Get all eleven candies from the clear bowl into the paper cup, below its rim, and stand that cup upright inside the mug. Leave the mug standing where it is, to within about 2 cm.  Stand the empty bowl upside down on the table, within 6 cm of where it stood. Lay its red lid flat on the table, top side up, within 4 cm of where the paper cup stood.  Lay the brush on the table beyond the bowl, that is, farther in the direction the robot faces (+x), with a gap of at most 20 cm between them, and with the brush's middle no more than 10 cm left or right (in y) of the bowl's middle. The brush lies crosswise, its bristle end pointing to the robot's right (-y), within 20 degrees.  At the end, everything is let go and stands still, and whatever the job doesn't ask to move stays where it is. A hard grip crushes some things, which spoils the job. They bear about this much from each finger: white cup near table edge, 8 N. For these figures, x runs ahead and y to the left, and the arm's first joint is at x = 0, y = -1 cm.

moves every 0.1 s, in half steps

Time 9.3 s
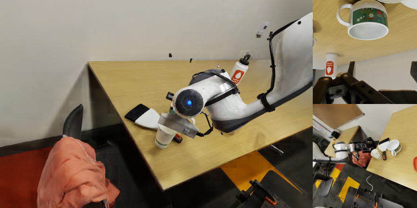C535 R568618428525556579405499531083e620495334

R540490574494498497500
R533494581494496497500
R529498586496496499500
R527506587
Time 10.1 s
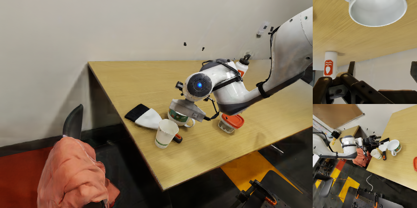C535 R579618451525557578405499531083e620498342

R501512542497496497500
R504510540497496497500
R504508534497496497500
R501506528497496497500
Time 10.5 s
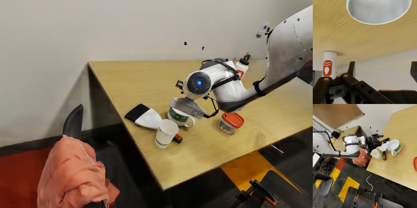C535 R580620456525557578405499532083e619500345

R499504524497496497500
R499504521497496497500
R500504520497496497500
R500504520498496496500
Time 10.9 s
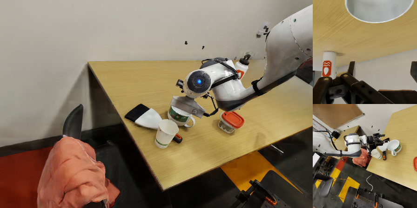C535 R581620459525557578405499532083e619501346

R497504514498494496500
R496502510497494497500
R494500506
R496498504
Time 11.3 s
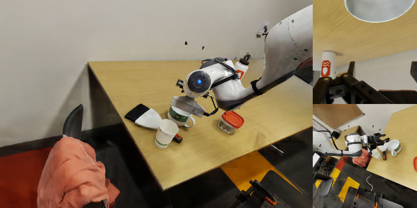C535 R581621460525557578405499531083e619502347

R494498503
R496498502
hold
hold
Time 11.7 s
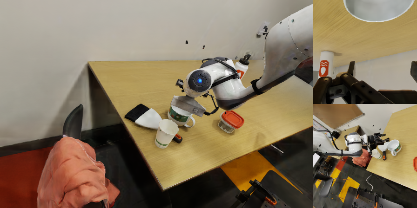C535 R581621460524558578404500529083e619502347

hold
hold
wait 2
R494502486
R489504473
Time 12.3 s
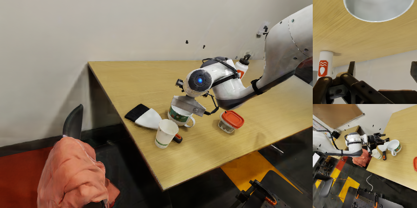C535 R580620460524558578404500529083e618502347

R480508448
R476512427
R477514409
R478512399501508501500
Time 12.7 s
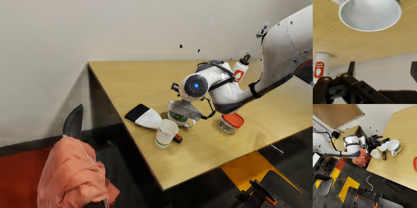C535 R574623453522558579403501526083e616502344

R481510396501510501500
R483504396501510501500
R486502396501508501500
R489500396501508501500
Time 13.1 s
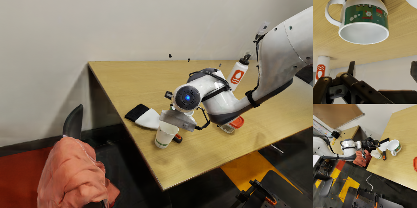C535 R568626440522558579403502526083e614501340

R491498397501508501500
R491498397502510504500
R489498398502510504500
R491500400503508503500
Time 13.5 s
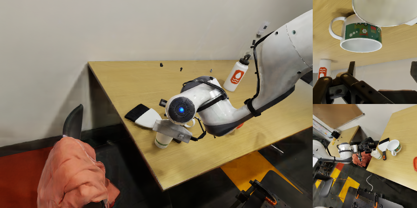C535 R563628427522558579403501526083e612501335

R491502400501508501500
R492506401501508501500
R491508403501508501505
R491512405501508501505
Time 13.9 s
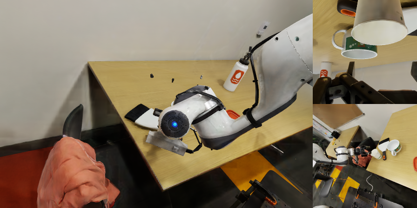C535 R558631413522558578403501526086e611501331

R492516407501508501500
R494520414503510500500
R501518435504510501500
R502518446504508501500
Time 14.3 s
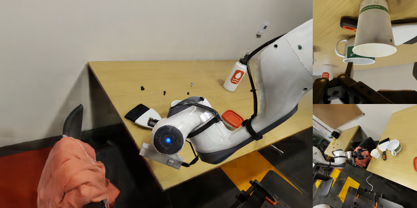C535 R554634402522559578403501526088e609501327

R503516456504508501500
R502514460503508500500
R502512463503510500500
R501510467504510501500
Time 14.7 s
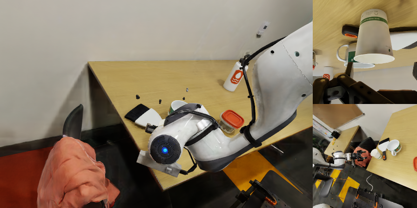C535 R553636397522559578403502526088e607503326

R502506477504508501500
R502504480504508501500
R505504480504508501500
R502504477504508501500
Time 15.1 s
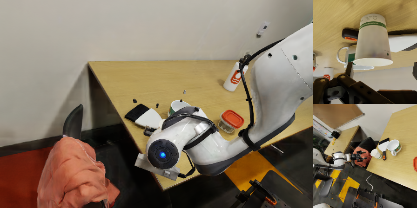C535 R552637395522559578403501526088e606503325

R502506474504508501500
R502504477504508501500
R505502483504508501500
R507500487504508501500
